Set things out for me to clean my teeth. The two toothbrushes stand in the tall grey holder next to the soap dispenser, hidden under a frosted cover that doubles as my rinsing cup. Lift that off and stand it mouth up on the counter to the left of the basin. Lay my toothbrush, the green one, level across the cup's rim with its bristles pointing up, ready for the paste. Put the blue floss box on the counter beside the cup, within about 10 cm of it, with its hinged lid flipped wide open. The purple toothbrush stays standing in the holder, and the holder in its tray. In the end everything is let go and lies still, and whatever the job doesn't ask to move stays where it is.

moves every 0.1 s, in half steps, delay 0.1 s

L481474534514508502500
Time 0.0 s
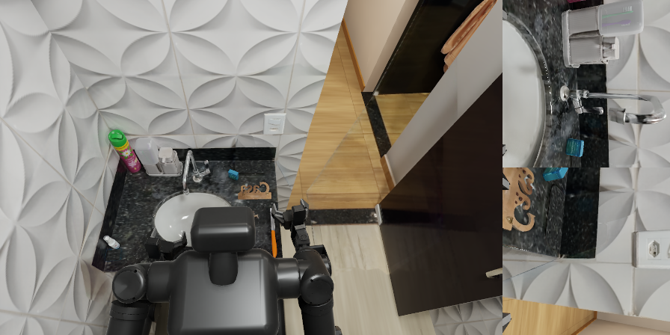C559 R539781382484528595598498518107e555764244 L425782354513527595599500486107e412740222

L460450569527516506500
L451448574531514510500e413554557
L457458565529510508500e415540557
L467470552523512507500
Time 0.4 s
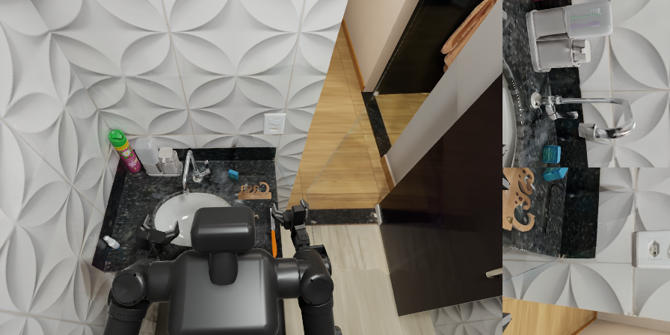C559 R539781382484528595598498518107e555764244 L417773367522509597597508478107e403748230

L463474551525510510500
L456472554529510510500
L461480545523506507500
L478488525520500531500
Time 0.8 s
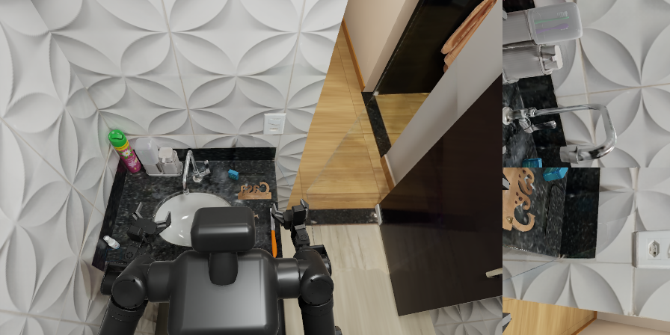C559 R539781382484528595598498518107e555764244 L411769375527495596595516474107e397754238

L495496509518498557500
L495498503524494578500
L496498501527494595500
L494498501529492599500
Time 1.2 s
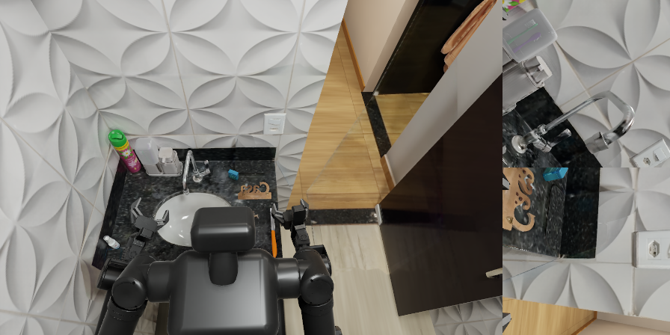C559 R539781382484528595598498518107e555764244 L411769376528494596563577487107e396756241

L494494501531492599500
L496494501529494597500
L496494501529492597500
L496494499529492599500
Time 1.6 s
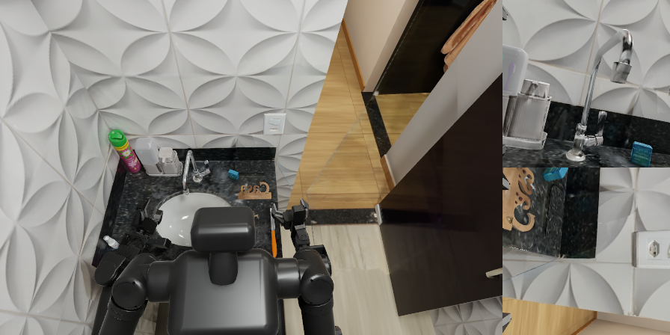C559 R539781382484528595598498518107e555764244 L411769376528494596501600506107e396756241

L496494499529492597500e503492490
L496494499531492597500
L505498497527496597500
L505498497525494584500
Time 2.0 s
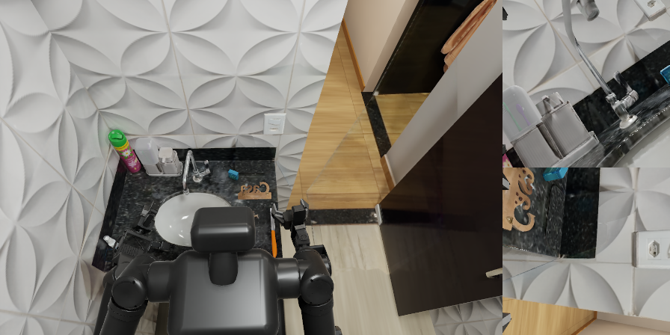C559 R539781382484528595598498518107e555764244 L410768377527494596426562525107e397755239

L504498499522494574500
L489498525516492547491e485510520
L471494550511490524491e474524543
L470490558508492517494
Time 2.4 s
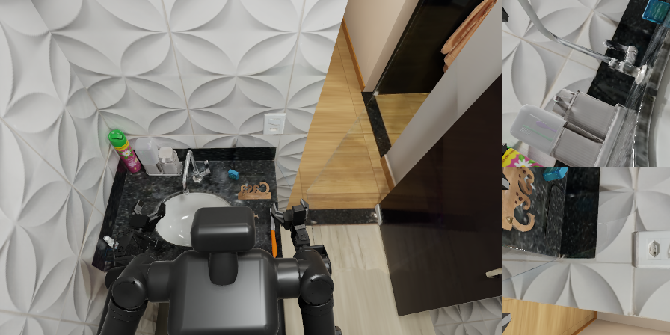C559 R539781382484528595598498518107e555764244 L407769381524493597409534525100e397758242

L469486560508490515500
L471488565509488519500
L473490561510490517500
L473488563508490517500
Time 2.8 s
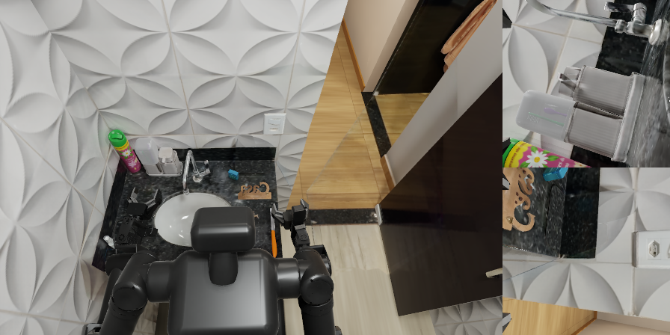C559 R539781382484528595598498518107e555764244 L400767394516490598404519518098e394764254

L473488565506488517500
L478488559506490515500
L487492537505494509500
L490494531503494508500
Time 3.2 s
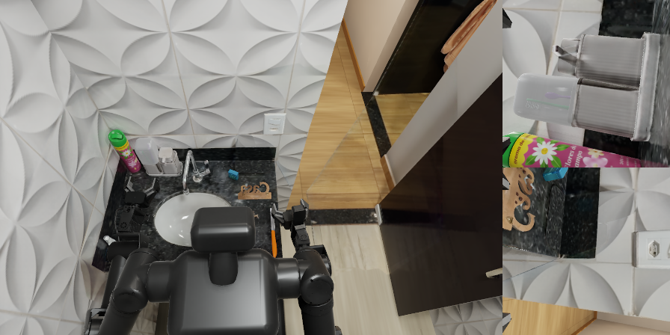C559 R539781382484528595598498518107e555764244 L395766404511488599401509512098e393768263

L489496533503494508500
L490494531503496508500
L490494525501496506500
L493496521501496504500
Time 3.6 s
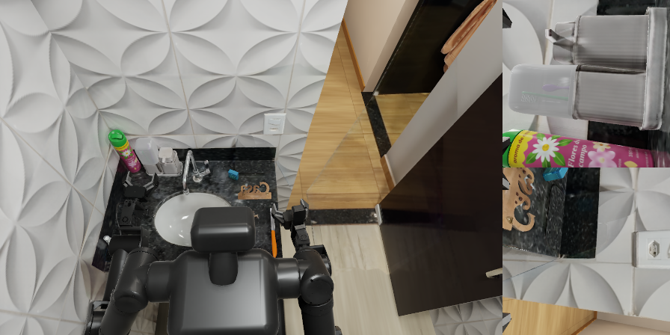C559 R539781382484528595598498518107e555764244 L393765409508488599400505509098e392770268

L496498518501496504500
L496498516501498504500
L496498514501498504500e490498515
L494498515501498504500
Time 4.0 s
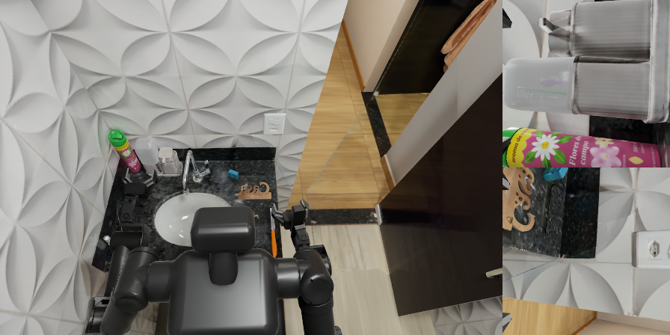C559 R539781382484528595598498518107e555764244 L392765412506487599400502506098e392770271

L496498512499498504500
L497496506
hold
hold
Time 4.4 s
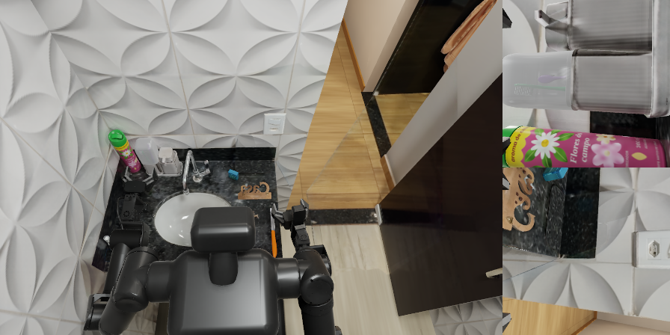C559 R539781382484528595598498518107e555764244 L392765413505488599400500505098e391770274

hold
L504496531
L506492561
L505488549
L505486549
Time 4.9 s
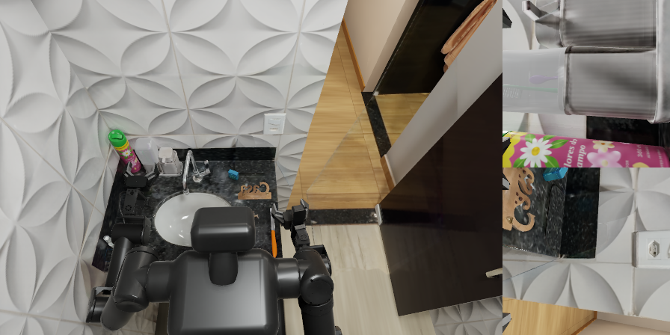C559 R539781382484528595598498518107e555764244 L393764422505488599400500505098e391771282

L506492561
L506486557
L504488541
L503496521502500500494
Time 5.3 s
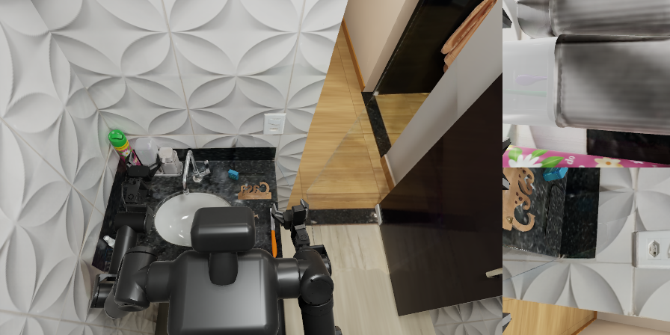C559 R539781382484528595598498518107e555764244 L393762431505488599400500505098e391772289

L503500506502500500494
L502500502500500500488
L502502500500502500488
L502500500500502498488
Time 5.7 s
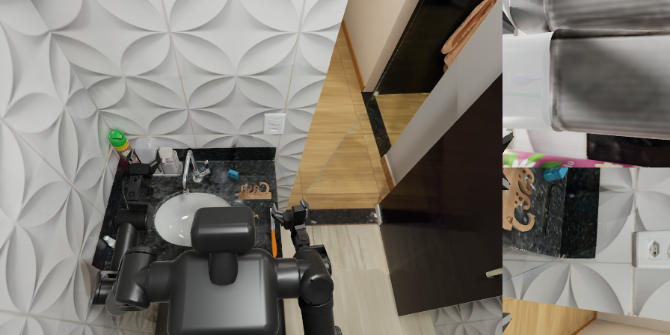C559 R539781382484528595598498518107e555764244 L393762432506487599400499506085e391772291

L500500500500500498488
L500500500500500500488
L500500500500500500488
L500500500500500500488
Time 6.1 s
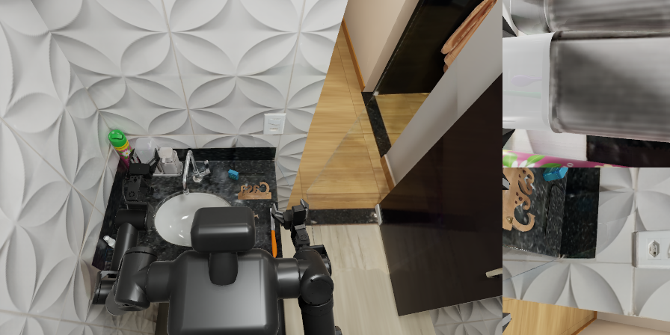C559 R539781382484528595598498518107e555764244 L393762432506487599400500506075e392772291

L500500500500500500494
L500500500500500500494
L500488500500500500494
L500476500500500500504
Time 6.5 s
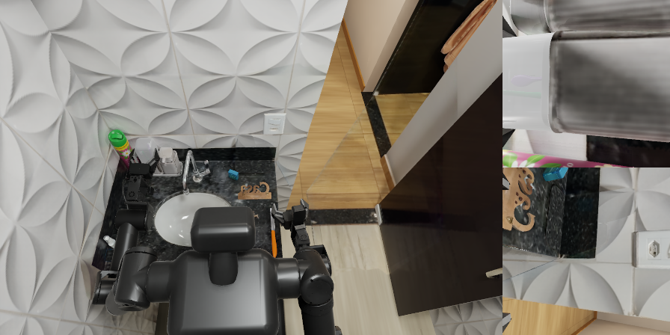C559 R539781382484528595598498518107e555764244 L394761432506488599400500506075e391772291

L498458500
L498446500
L499432496508500501500
L497424494510500501500
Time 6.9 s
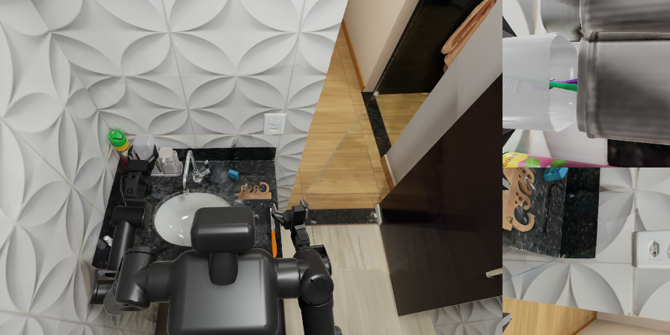C559 R539781382484528595598498518107e555764244 L394752432506486599400500506075e389770291

L496428483512500500500e477486495
L495428475514500500500e480488487
L497442465512500500500
L496444459514500500500
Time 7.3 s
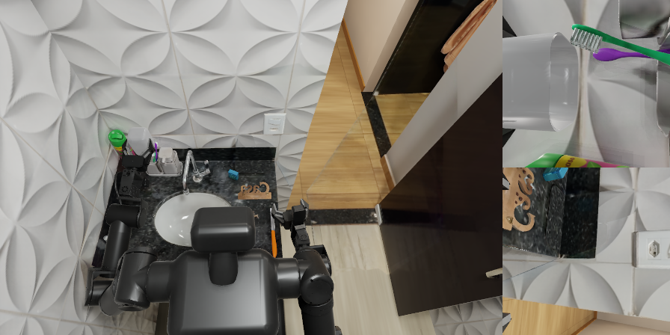C559 R539781382484528595598498518107e555764244 L393736426506475597400500506075e386769289

L495470475508500499500
L497494492
hold
hold
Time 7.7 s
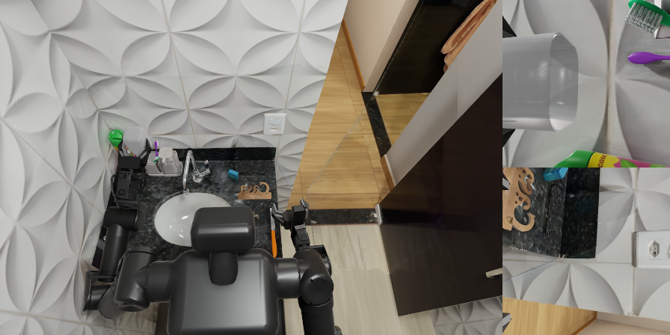C559 R539781382484528595598498518107e555764244 L393733424506473596400500506075e386769286

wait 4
L497522481495498491500
L493546461493498481500
L490562452489498476500
L492540469492498487500
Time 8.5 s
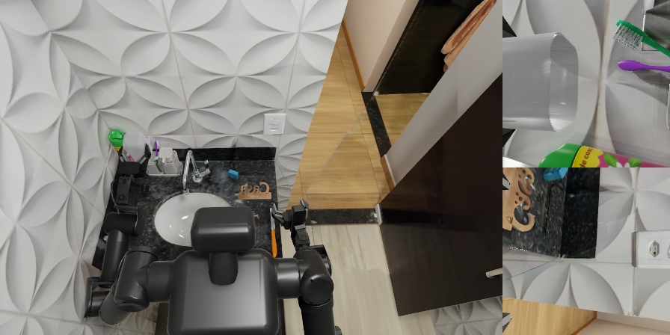C559 R539781382484528595598498518107e555764244 L392740418502477597401511505075e389770280

L492538469494498487500
L490546458493496479500
L490560452491496477500
L489558450491496477500
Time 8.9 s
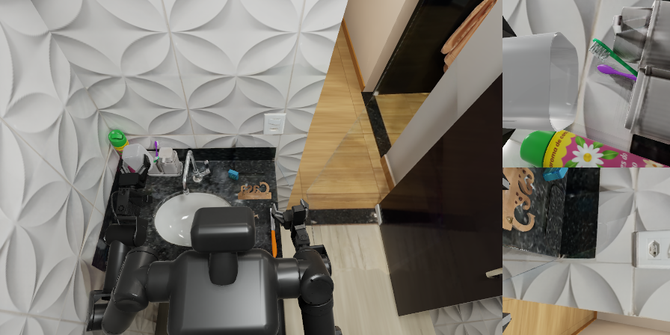C559 R539781382484528595598498518107e555764244 L390749411498482598403524502075e393771271

L489560450491496475500
L489558450491494475500
L494536469495500461500e517496468
L497512490501504446500e508498489
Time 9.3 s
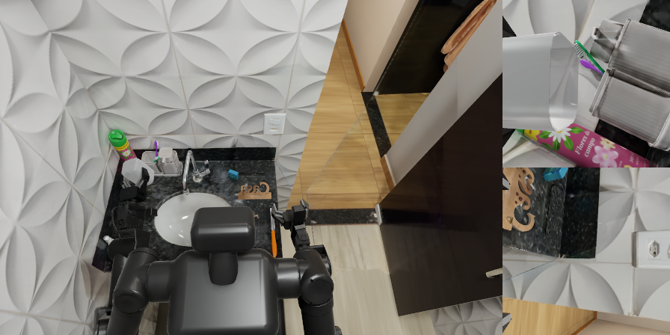C559 R539781382484528595598498518107e555764244 L389759402493488599414551500075e400771262

L498502500506508426500
L498502500506510410500
L496498501507510406500
L494496501507508406500e506504503
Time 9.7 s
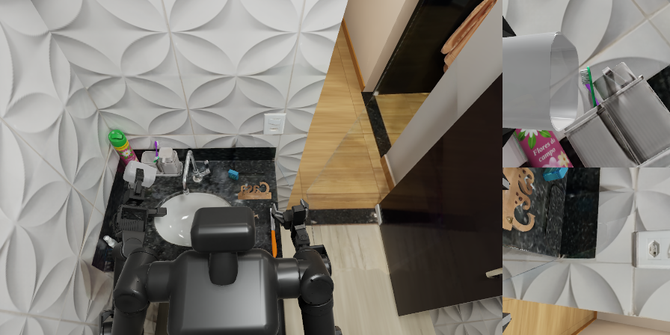C559 R539781382484528595598498518107e555764244 L389759402493488599466594509075e403772262

L494498501507508406500e496498501
L504506501506512410500
L502506500507512408500
L498502502507510406500e510504503
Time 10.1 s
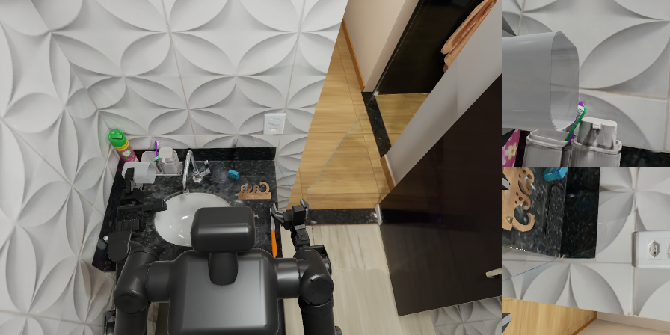C559 R539781382484528595598498518107e555764244 L389759402494488599528595513075e406773262

L496500501507510406500e502500502
L506502501507514408500
L502502500505510418500
L496500501504506428500e510504503
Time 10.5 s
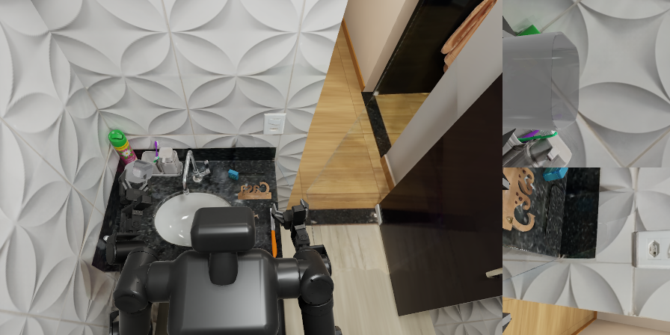C559 R539781382484528595598498518107e555764244 L389759402494488599583555512075e409774262

L494520483499502449500e487488476
L499548464489500474500
L496558457487498480500
L494556455489496480500e485472449
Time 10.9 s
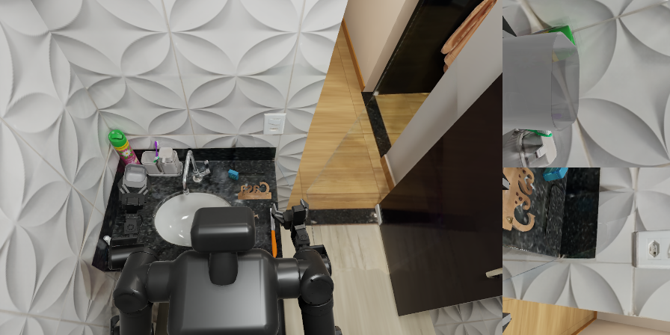C559 R539781382484528595598498518107e555764244 L387765396491494599595529510075e410772257

L492558453489496478500e473466446
L500556456486500482500
L496556455487496480500
L492558453489494478500e487470460
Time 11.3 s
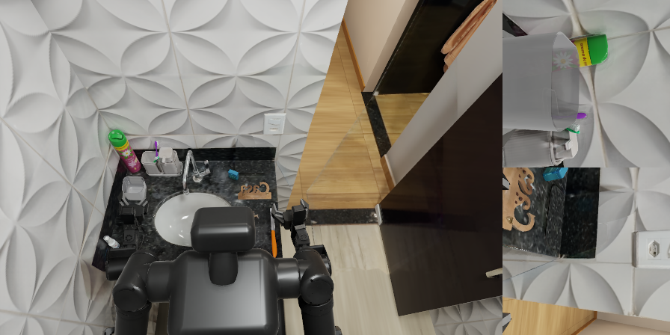C559 R539781382484528595598498518107e555764244 L386776387488503599598515512075e408767248

L494556457489494478500e471466462
L500560468490498486500
L501554478493500491500
L500548482495498491500e475486492
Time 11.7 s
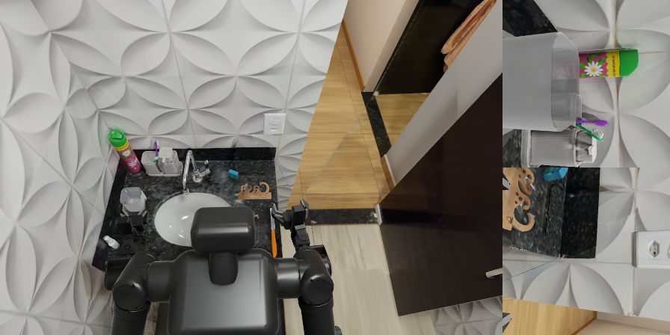C559 R539781382484528595598498518107e555764244 L384787381486510598599504514075e406763243

L500536486497498494500e464482495
L506534489497502495500
L503520494
L504516499e479494503
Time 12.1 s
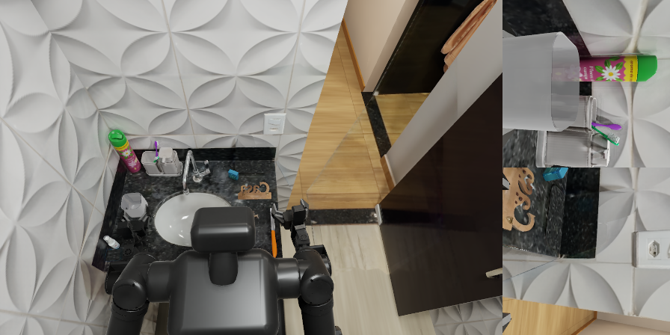C559 R539781382484528595598498518107e555764244 L384792378485512598599501515075e403761243

L504516499e475492505
L504520499
L502518498
L502516500
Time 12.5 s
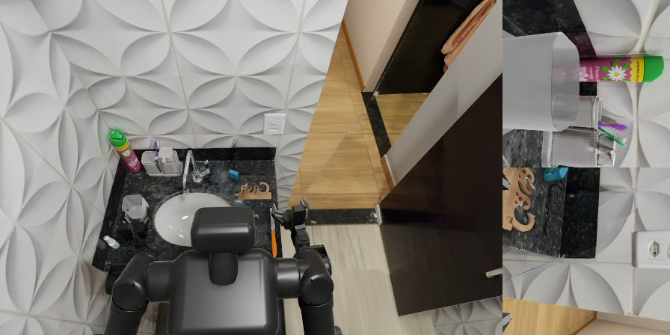C559 R539781382484528595598498518107e555764244 L384795378485512598599501515075e400761244

L504516501
L504510501e487496504
L504504501e486494502
L504502501
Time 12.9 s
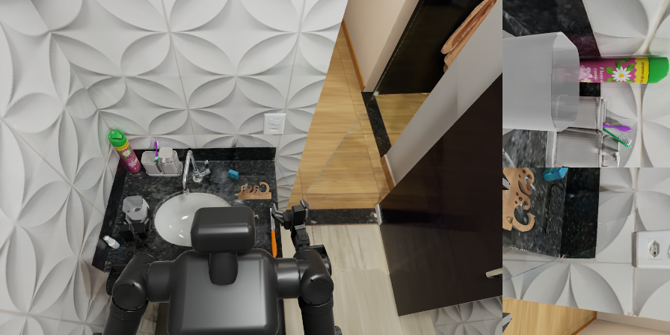C559 R539781382484528595598498518107e555764244 L384796378485512598599501515075e400761244

L502504498
hold
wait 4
L500500500498500500528
L500500500498500500528
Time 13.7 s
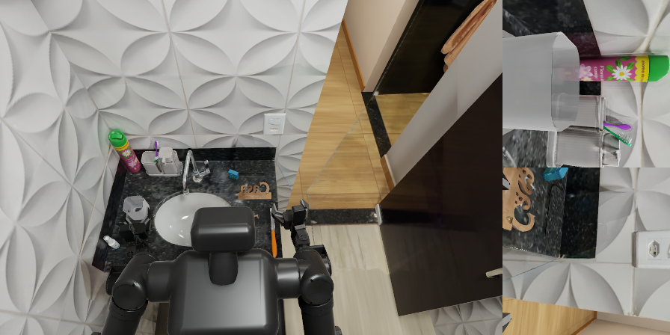C559 R539781382484528595598498518107e555764244 L384797378485512598599500515089e399760244

L500500502500500500520
L500500502500500500505
L500498502
hold
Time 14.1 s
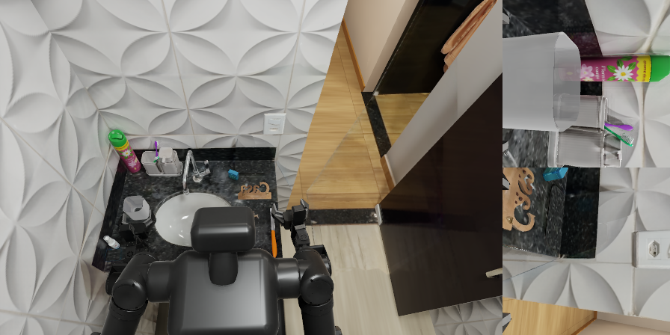C559 R539781382484528595598498518107e555764244 L384796378485513598599500515102e398759243

hold
L500472500
L500444498
L499416496
L499404494
L503396496500498502500
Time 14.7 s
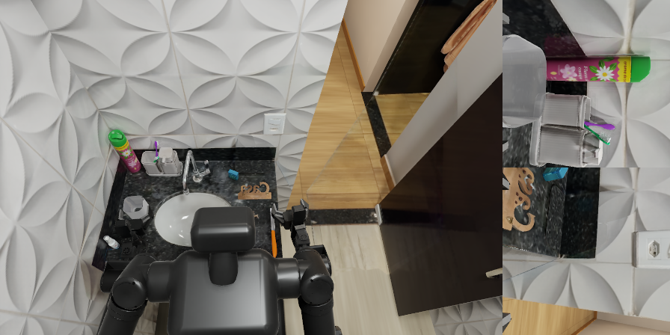C559 R539781382484528595598498518107e555764244 L384779378484513598599500516102e394755241

L504398499
L522424519500498500494
L535452537500498502494
L540462544502498500488
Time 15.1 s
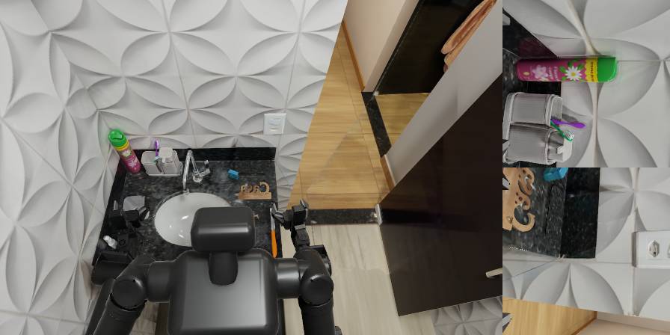C559 R539781382484528595598498518107e555764244 L387767381482514597598501518098e391753242

L543470550502498500488
L549480555502498498488
L551482555502500498488
L549484557502500500488
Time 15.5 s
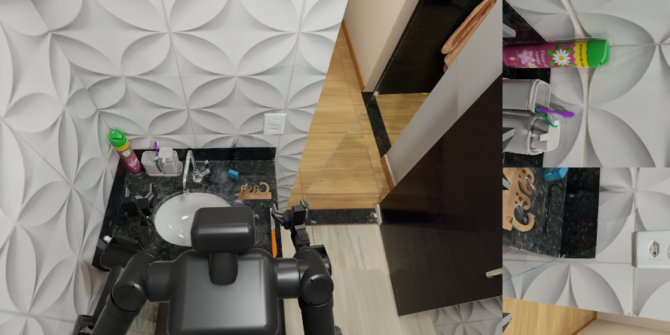C559 R539781382484528595598498518107e555764244 L396763391479514597598500521082e389761254

L544486559502500500488
L541488556502500498488
L525490536502500498488
L516494532500500500488
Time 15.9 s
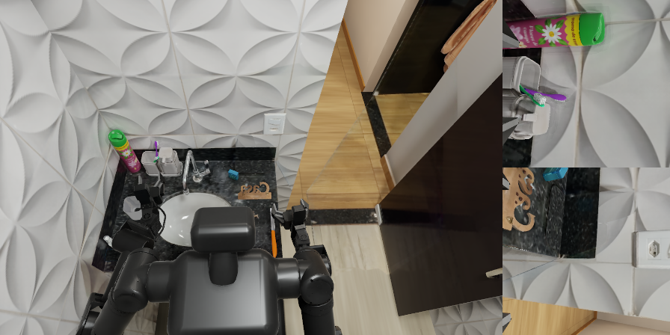C559 R539781382484528595598498518107e555764244 L403761401479514597598500521065e389767267

L512500532500498500488
L512498532502498498488
L511500526500500500488
L507500521500500500488
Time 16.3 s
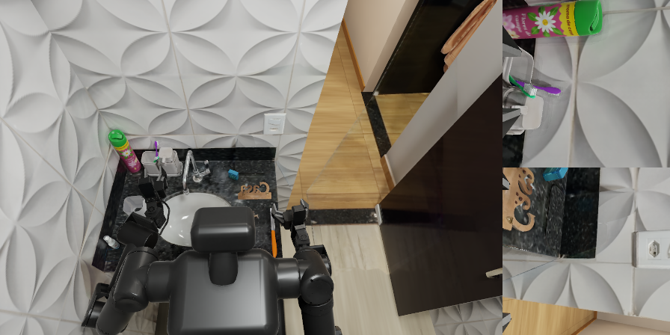C559 R539781382484528595598498518107e555764244 L405762407478514597598500522046e390770274

L506500517500500500488
L506502515500498500492
L506500515
L506500515
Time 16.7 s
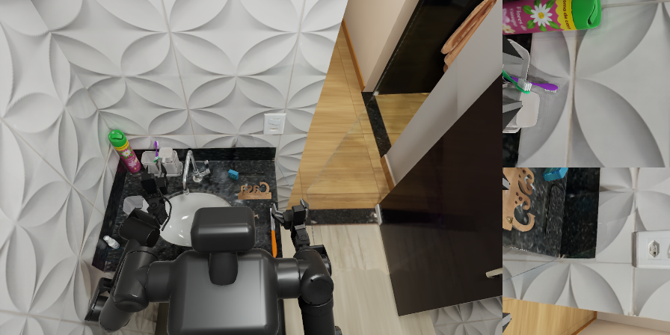C559 R539781382484528595598498518107e555764244 L407761410478514596597500522037e391771278

L505500511
L503502506
hold
hold
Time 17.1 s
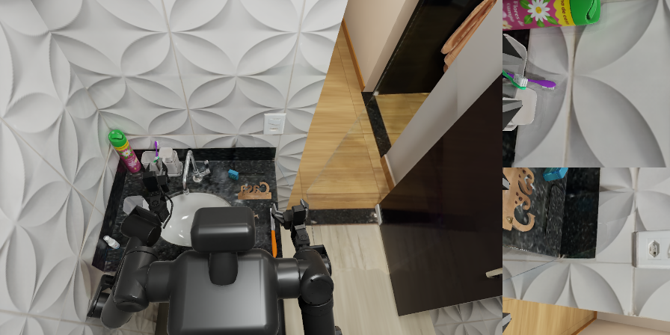C559 R539781382484528595598498518107e555764244 L407761411478514597597500523037e392772280

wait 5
L492506525
L485510552
L484504554
L489498547
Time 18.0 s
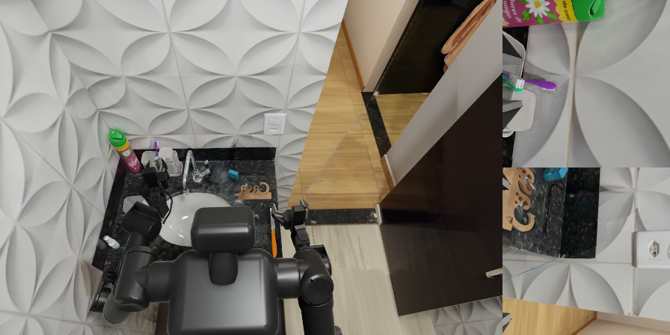C559 R539781382484528595598498518107e555764244 L404764420477514596597501523037e392772285

L490498529
L488496512
L480498501
L469498494
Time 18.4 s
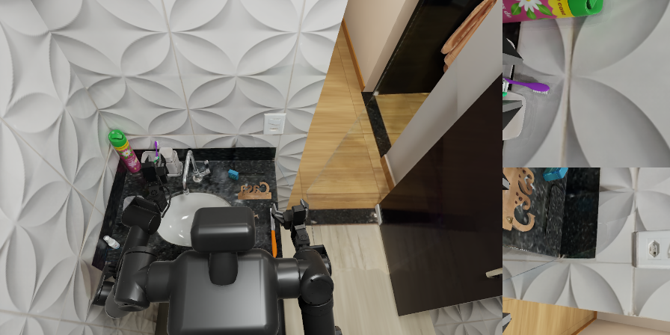C559 R539781382484528595598498518107e555764244 L402764423478514596597500523037e392772288

L463506491500500500494
L461510493498500500494
L462518497498500500492
L466520499500500500495
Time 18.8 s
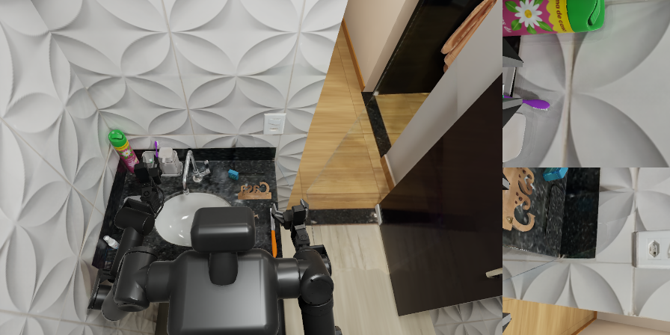C559 R539781382484528595598498518107e555764244 L395765422478514597597500522030e390771286

L476518501
L481514503
L485512504
L487512504
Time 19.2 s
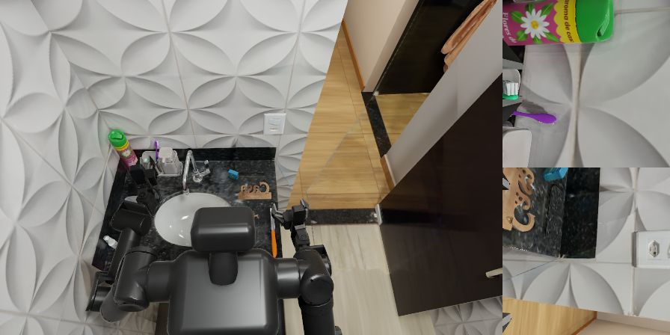C559 R539781382484528595598498518107e555764244 L392769422478514596597499522028e389771285

L487510504
L492506503
L493504505
L495506507
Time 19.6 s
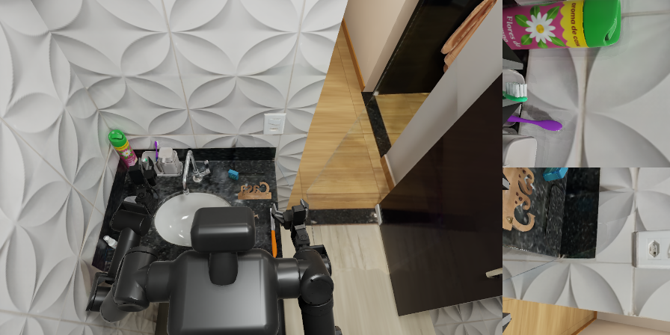C559 R539781382484528595598498518107e555764244 L390771423478515596597500523028e389771285

L497508508
L499504506
hold
hold
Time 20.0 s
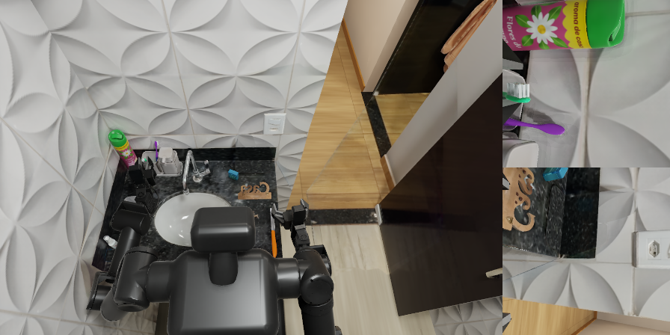C559 R539781382484528595598498518107e555764244 L389772424477515596597500523028e390771286

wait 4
L500504498506494503493
L502508498512488504493
L506514499506492501484
L504508499500498498485
